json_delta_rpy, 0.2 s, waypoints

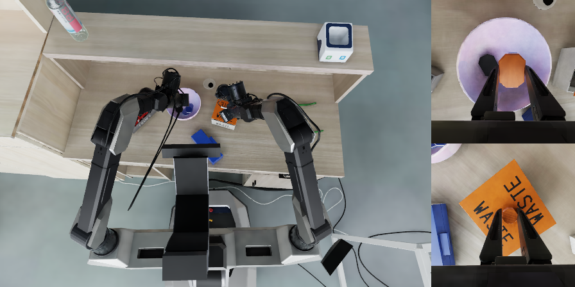R 463 -97 85, 42 30 -86, 57 -82 0, 19. L 508 90 101, 46 -21 -86, -12 -98 17, 33. Camera 30 -49 1002, 30 0 -95, -2 -100 -1

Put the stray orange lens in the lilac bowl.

{"right": {"position": {"x": 0.0, "y": 0.0, "z": 0.1}, "rotation": {"roll": 0.0, "pitch": -0.1, "yaw": 0.0}, "grip": 0.00}, "left": {"position": {"x": -0.4, "y": -0.7, "z": 1.0}, "rotation": {"roll": -0.2, "pitch": -0.4, "yaw": 0.0}, "grip": 0.52}}
